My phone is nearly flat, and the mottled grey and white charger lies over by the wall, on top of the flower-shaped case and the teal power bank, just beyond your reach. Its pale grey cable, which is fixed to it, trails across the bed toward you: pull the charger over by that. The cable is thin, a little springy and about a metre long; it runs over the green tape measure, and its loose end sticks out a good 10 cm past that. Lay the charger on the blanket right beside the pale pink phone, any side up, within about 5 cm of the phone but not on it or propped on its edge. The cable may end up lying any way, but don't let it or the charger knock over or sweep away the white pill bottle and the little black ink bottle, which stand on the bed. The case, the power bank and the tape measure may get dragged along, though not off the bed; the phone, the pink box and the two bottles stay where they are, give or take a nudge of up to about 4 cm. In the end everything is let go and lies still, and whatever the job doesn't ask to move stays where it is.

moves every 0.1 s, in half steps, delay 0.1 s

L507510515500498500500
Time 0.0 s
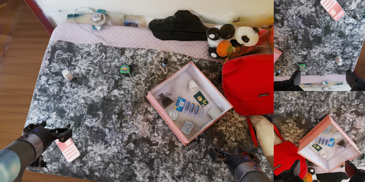C572 R579701260506589546401499514088 L423697281506588548401500513088

L513518528498496500500
L526540561498490500500
L535552581496486499500
L546570606496480499492
L549576616496478499492
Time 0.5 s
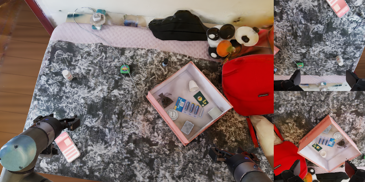C572 R579701260506589546401499514088 L428705292504588547400501506088

L552580623496478499488
L552580623496478499495
L552578623494478499491
L552578623496478501500
L552578623496480499492
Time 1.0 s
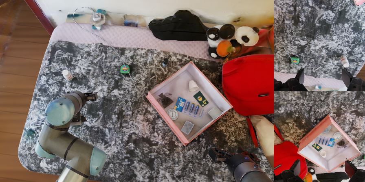C572 R579701260506589546401499514088 L440723319496590543401502489073

L554578623496480499500
L552578623494478499492
L552578623494478499500
L552578623496478499492
L554580621496478499500
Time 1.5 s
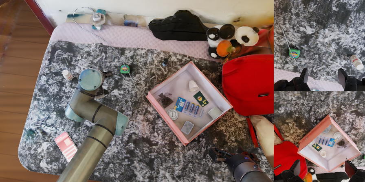C572 R579701260506589546401499514088 L452740347490592538404502472062

L552580623496478501492
L552580621496478501495
L552580623496480499491
L552580621496478499500
L550586620494478499492
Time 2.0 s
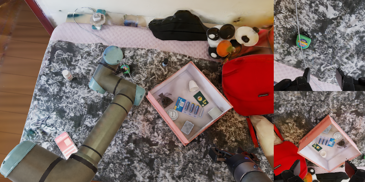C572 R579701260506589546401499514088 L464758375485593534410501456052

L543592617494476499500
L525600593496486499500
L506606574498492500500
L495586541
L492564528
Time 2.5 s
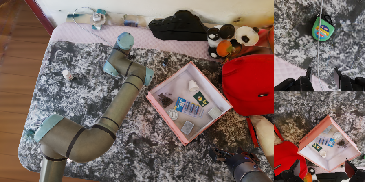C572 R579701260506589546401499514088 L471779396481594528416500446046

L493532509
L495516505
hold
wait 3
L499510504
L497522509500502500500
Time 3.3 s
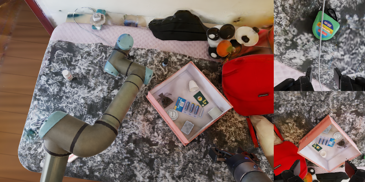C572 R579701260506589546401499514088 L469786399481594528416500446046

L497544517500506500492
L495556521500508500492
L493558519500506498487
L493550517500504498494
L494538513500502500489
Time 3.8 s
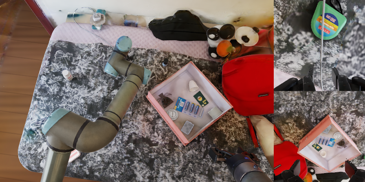C572 R579701260506589546401499514088 L468796402483594529414500449036

L496530511500500500493
L497516505500500500468
L498508502500500500473
L500502500500500500474
L500502500500500500486
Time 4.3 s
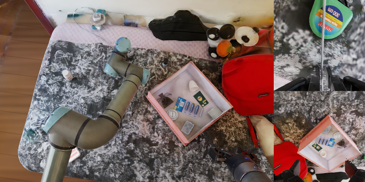C572 R579701260506589546401499514088 L468800404483594529414500449009

hold
hold
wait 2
L500486488
L500472478
L503434453
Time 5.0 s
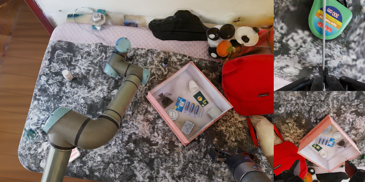C572 R579701260506589546401499514088 L467800403483594529414500449003

L507408440
L505384416
L505376408
L505376394
L506384390
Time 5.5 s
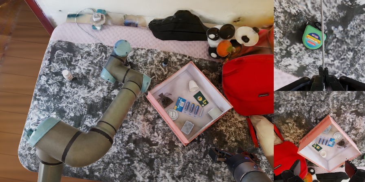C572 R579701260506589546401499514088 L468779387483594529414500449003

L507396379502508500497
L506402373502516500497
L506416363502524500497
L508424359500526500497
L509436355500526500497
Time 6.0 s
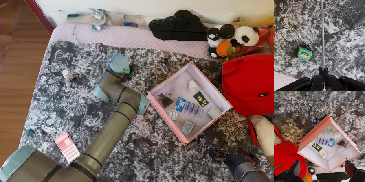C572 R579701260506589546401499514088 L469758358486594531409500458003

L509438355500524500497
L508442351502524500497
L508444351502524500497
L506450351502526500497
L506456351500524500497
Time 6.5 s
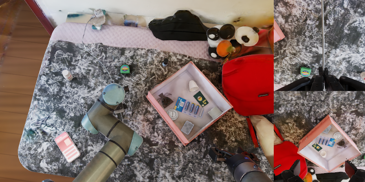C572 R579701260506589546401499514088 L471745325492594533403500477003

L507466357498518500497
L507474365498512500497
L505482371496506501497
L503486370496506499497
L505490369496504499497
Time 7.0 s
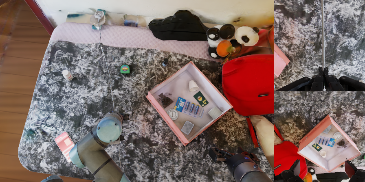C572 R579701260506589546401499514088 L472739294495595532401499488003

L505494369498506498497
L507496369496504501497
L505496369496506499497
L505502369496504499497
L503512370496506499497
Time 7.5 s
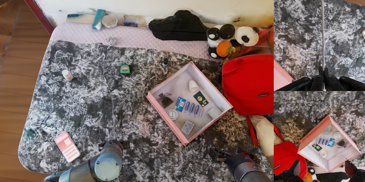C572 R579701260506589546401499514088 L474738264497596529400500492003

L504534378496506499497
L504552386496506499497
L505592404
L503618418
L500644451
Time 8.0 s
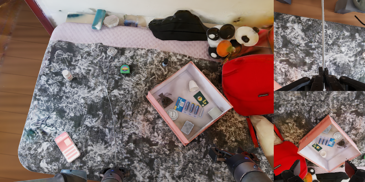C572 R579701260506589546401499514088 L475750238499596526400500496003

L501650469
L500654488
L500654488
L499632492
L499610492
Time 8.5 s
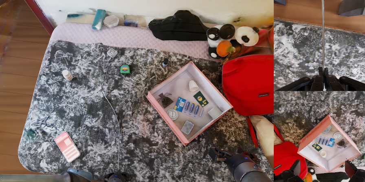C572 R579701260506589546401499514088 L475784232499596526400500496003

L499578496
L500562498
L500532500
L500514500
hold
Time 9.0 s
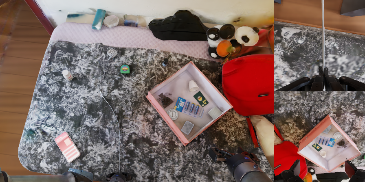C572 R579701260506589546401499514088 L475799232499596526400500496003

hold
L500500500500500500532
L500500500500500500532
L499482504500500500534
L499466508500500500522
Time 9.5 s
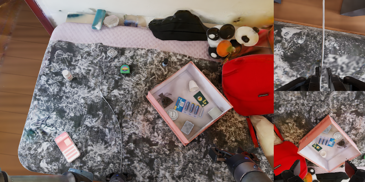C572 R579701260506589546401499514088 L475799232499596526400500496021

L499430520500500500516
L499408529500500500506
L495386558500502500514
L490386579500504500508
L486410614500512500510
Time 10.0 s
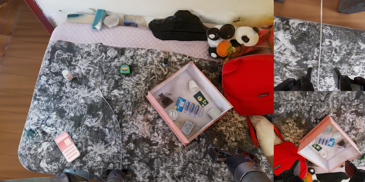C572 R579701260506589546401499514088 L474781239499596526400500496047

L484438628500520500500
L483474645500524500505
L483490647500524500500
L482504649500522500505
L482502649500522500500
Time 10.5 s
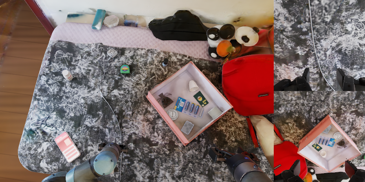C572 R579701260506589546401499514088 L471771269503597526401500511056

L482502649500522500505
L482502651500522500500
L482504649500522500505
L482502651500522500500
L484502649500522500506
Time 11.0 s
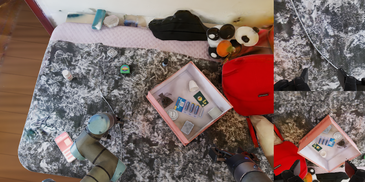C572 R579701260506589546401499514088 L467771303507597525404500528062

L484502651500522500500
L484504649500522500505
L482504649500522500500
L481504647500522500505
L482502649500522500500
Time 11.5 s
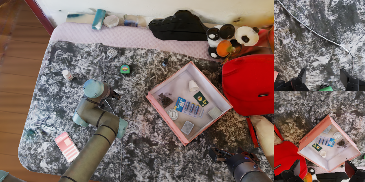C572 R579701260506589546401499514088 L463772337512596523411500545069

L481504647498524500506
L482504649498524502500
L481506647500522502505
L482508649500522500500
L481520645500518500500
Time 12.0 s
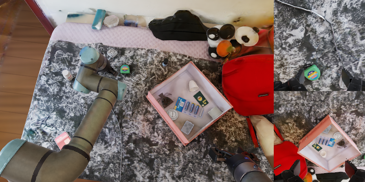C572 R579701260506589546401499514088 L459772371515597521420500560076

L483532645500516500500
L484548626500508500500
L486554612
L490548577
L493536556
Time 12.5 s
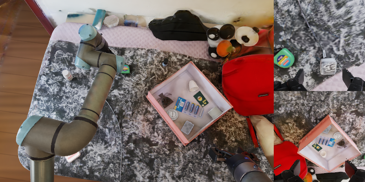C572 R579701260506589546401499514088 L456781400517597519425500567077

L496518523
L498508511
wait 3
L503512504
L505524507
L510550513500498500500
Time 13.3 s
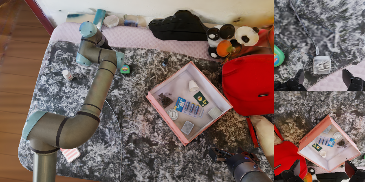C572 R579701260506589546401499514088 L455785405517597519425500567077

L515568516500496500500
L515570516
L512560514
L510544511
L508536509
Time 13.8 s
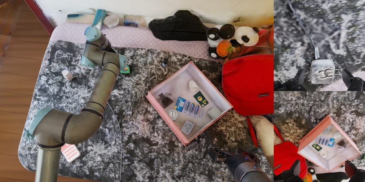C572 R579701260506589546401499514088 L458798408517597519424500565077

L505520505500498500460
L502510502500498500460
L502504500500498500460
L502504500500500500460
L500498498500500500460
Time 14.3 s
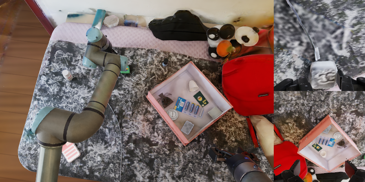C572 R579701260506589546401499514088 L458801409517597520424500565050

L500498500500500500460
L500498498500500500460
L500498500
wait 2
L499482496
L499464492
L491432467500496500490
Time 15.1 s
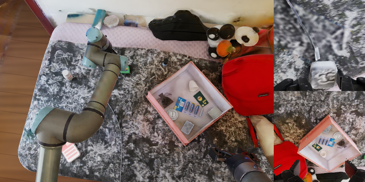C572 R579701260506589546401499514088 L458800408517597520424500565050

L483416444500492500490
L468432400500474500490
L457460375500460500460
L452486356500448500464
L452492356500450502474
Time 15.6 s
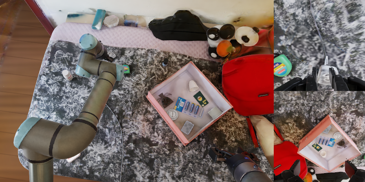C572 R579701260506589546401499514088 L452787389513597522414501550019

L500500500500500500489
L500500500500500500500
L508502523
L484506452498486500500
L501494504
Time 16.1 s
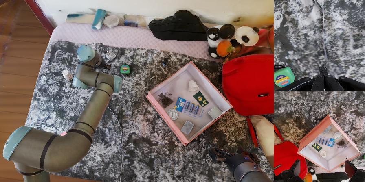C572 R579701260506589546401499514088 L449787379510597523408501539000

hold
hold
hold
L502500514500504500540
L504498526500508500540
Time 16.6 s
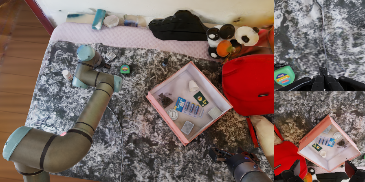C572 R579701260506589546401499514088 L449787380511597523408501540001

L511492553500516500540
L513488569500522500540
L518486584502526500540
L517486582502526500540
L515490565502520502529
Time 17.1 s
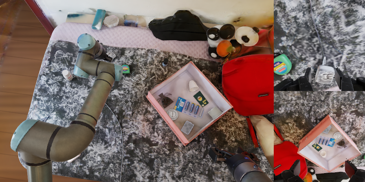C572 R579701260506589546401499514088 L451784393514597522415500553056

L510494547500516502517
L504500522500508500505
L502500510
hold
hold
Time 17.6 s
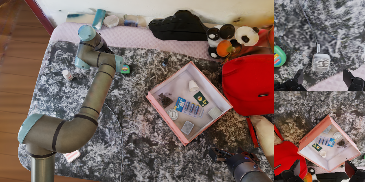C572 R579701260506589546401499514088 L453783401516596521420500560078

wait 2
L502514502
L505526503500504500500
L509554509498508500500
L512572510498512500500
L514572512498510500500
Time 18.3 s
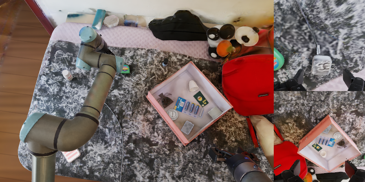C572 R579701260506589546401499514088 L454789402516597520422500562078

L512562510500508500500
L509546509
L507538507
L507520505500500500460
L505510503500500500460
